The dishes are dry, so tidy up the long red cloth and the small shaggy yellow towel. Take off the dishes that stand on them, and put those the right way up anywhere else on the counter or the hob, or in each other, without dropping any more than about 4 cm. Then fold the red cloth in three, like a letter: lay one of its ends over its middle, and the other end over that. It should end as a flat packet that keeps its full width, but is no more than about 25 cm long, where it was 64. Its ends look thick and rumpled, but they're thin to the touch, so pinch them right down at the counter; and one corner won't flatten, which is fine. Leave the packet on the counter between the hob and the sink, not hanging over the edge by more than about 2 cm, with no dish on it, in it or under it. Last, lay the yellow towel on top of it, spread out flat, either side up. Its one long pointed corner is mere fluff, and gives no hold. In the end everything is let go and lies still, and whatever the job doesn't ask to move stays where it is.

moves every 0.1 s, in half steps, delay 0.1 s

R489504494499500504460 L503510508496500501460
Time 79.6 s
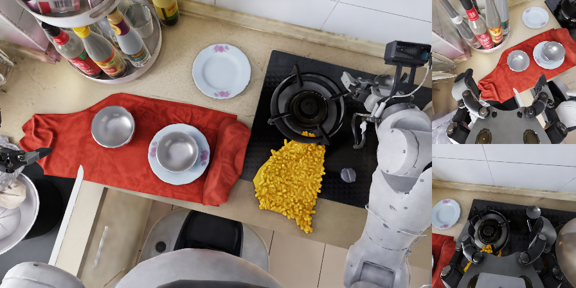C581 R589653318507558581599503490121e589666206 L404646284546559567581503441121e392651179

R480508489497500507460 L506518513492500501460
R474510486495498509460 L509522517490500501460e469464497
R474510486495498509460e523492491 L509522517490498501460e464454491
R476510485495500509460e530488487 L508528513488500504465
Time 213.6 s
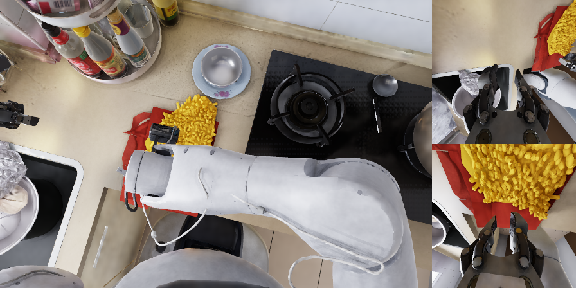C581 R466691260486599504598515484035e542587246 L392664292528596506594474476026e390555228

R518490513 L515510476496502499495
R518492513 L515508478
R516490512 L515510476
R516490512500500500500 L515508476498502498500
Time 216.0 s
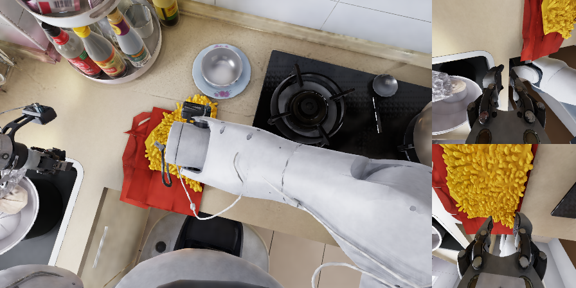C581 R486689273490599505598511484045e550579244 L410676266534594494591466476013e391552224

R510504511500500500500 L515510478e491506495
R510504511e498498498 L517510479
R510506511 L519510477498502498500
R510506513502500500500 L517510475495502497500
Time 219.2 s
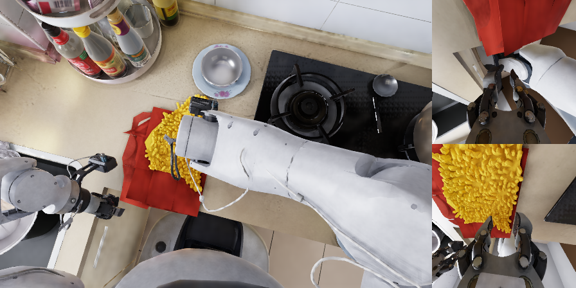C581 R490691277490599505598510484045e551579244 L438692237542588476586453478013e382566231

L510506488
L509506493
L509504493
L509504493
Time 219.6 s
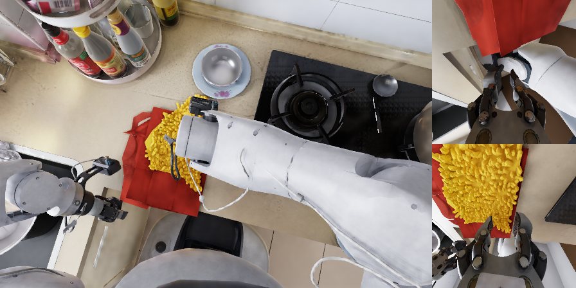C581 R490691277490599505598510484045e551579244 L440693235542587474585452479013e381568232

L507504493
L507502493498500498500
L507502493
L505504493498502498500
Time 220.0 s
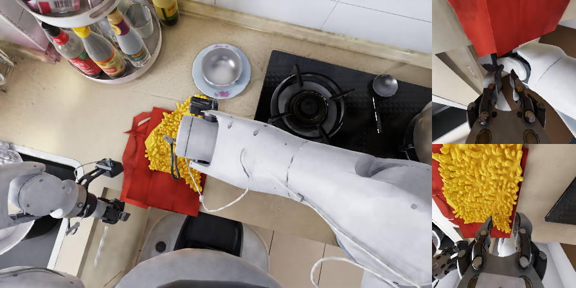C581 R490691277490599505598510484045e551579244 L441694234543587474585452479013e380569233

L507504493
L505504495
L505504493498500498500
L507504493
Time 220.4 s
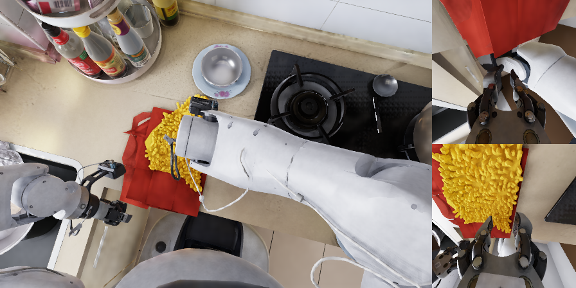C581 R490691277490599505598510484045e551579244 L442694233543586473585451479013e380571233

L505504493
L507502495498502498500
L505502495
hold
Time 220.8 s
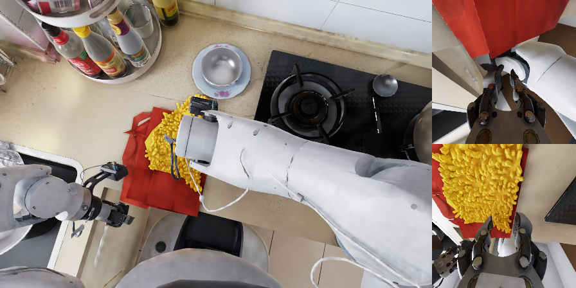C581 R490691277490599505598510484045e551579244 L444695231544586472584450479013e379572233

hold
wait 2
R500502500 L502504500500500500495
L504506499502500500495
R500504500 L504506499504500497500
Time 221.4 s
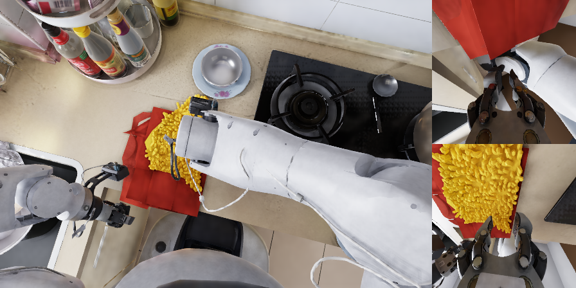C581 R490691277490599505598510484045e551579244 L444695231544586472584450479008e378574233

R500504502 L506506497504502497500
R500506502 L505506495
R502506502 L506506497504500499500
R504506501 L506508501
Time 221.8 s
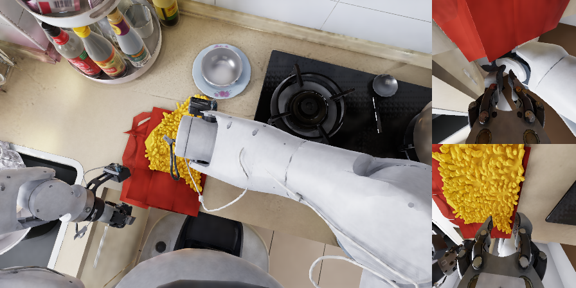C581 R490692277490599505598511484045e551580245 L445697231544586474583450477006e378575233

R502506502 L506506497502500498500
R502506502500500498500 L506506497504502497500
R502506502 L504508497
R504506501 L506506497502500498500
